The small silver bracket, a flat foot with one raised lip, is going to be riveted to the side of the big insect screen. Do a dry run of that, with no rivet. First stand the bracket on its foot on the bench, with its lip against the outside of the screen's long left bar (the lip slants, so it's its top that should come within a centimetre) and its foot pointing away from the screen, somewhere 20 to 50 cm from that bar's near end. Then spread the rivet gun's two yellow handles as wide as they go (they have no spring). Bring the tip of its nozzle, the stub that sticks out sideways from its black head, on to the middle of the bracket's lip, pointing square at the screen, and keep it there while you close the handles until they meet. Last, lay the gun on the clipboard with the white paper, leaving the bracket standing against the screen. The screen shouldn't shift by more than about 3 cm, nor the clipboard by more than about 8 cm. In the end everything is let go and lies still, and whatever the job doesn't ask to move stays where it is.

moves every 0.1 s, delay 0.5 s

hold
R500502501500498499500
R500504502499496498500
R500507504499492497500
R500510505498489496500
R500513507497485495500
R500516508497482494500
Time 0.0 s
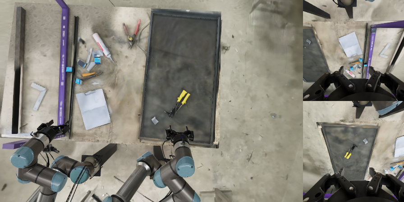C586 R543745230505588548400502506087 L373748239503588547400500507088

R500519509496479492500
R499522511496476491500
R499525512496473490500
R498527513496470489500
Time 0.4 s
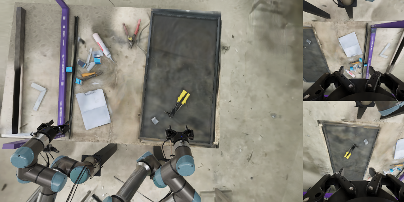C586 R543746231504588547400504500087 L373748239503588547400500507088

R497530513495467489500
R496532514495465488500
R494535514495462488500
R493537515495460488500
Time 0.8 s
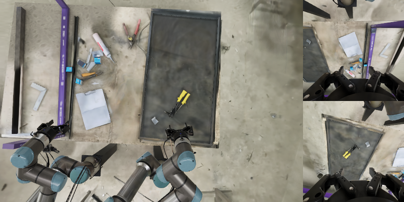C586 R543751233502589545402510484087 L373748239503588547400500507088

R492540515495458488500
R490542515496456487500
R489543514496454487500
R487545513496452487500
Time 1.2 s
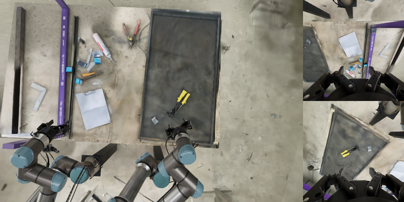C586 R542758236498591541411518458087 L373748239503588547400500507088

R486546513497451488500
R484547512497450488500
R483548511497449489500
R481549509497448489500
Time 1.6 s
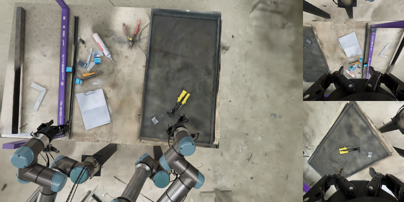C586 R540767240494593536433523430087 L373748239503588547400500507088

R480550508498448490500
R479550507498447490500
R478550505499447491500
R477550504499447491500
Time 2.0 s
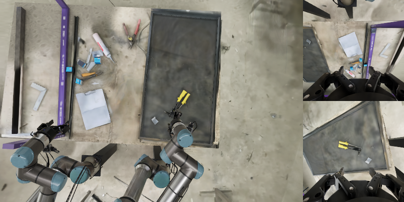C586 R537778243491595530469526409087 L373748239503588547400500507088

R477550502499447492500
R476549500499448493500
R476548498499449494500
R476547497499450495500
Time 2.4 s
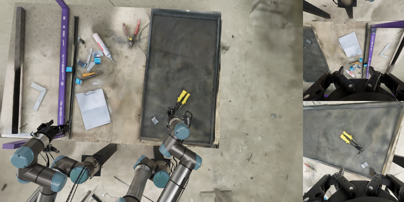C586 R532790245487596523513525404087 L373748239503588547400500507088

R476546496500451496500
R476544494500452496500
R477542493500453497500
R477540492500455497500
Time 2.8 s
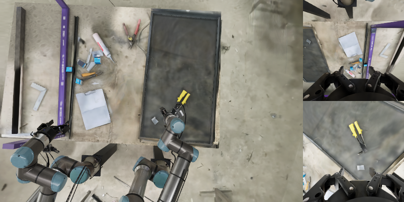C586 R527802246485598516555522419087 L373748239503588547400500507088

R478538492500457498500
R479536491500460499500
R481534491500462499500
R482531490500465500500
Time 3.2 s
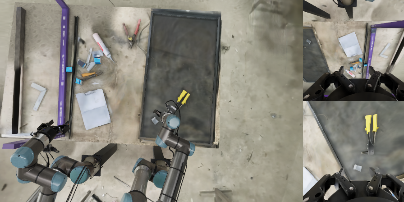C586 R521813245483598509583519448087 L373748239503588547400500507088

R484528491500468500500
R485525491500471500500
R487522492500474500500
R488519492500478500500
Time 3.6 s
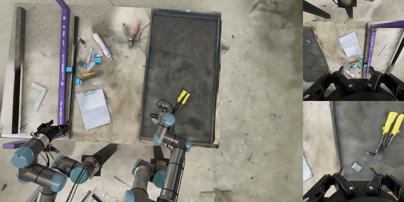C586 R516822243483599503597517481087 L373748239503588547400500507088

R490516493500482500500
R492513495500486500500
R495509496500490500500
R497506498500493500500
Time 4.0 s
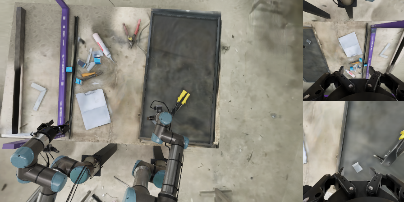C586 R512829241483599498598517508087 L373748239503588547400500507088

R498503499500496500500
R499502499
hold
hold
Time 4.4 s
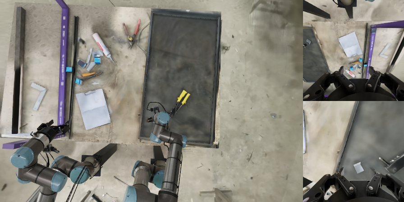C586 R509833239483599496596517524087 L373748239503588547400500507088

hold
hold
hold
R501505500500496500490
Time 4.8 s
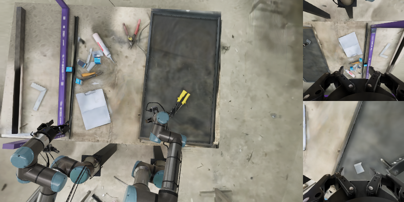C586 R509834239483598495594517528087 L373748239503588547400500507088

R501510499500492500490
R501515499500488500479
R501519498500486500479
R501521498500485500478
R501521498500485500481
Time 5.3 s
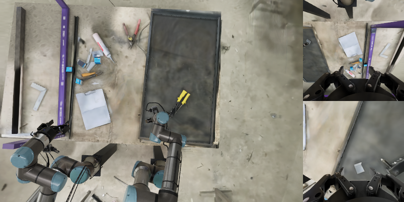C586 R509834239484599495594517529087 L373748239503588547400500507088

R501521499500489500489
R501521499500493500491
R501520499500496500500
R501520500
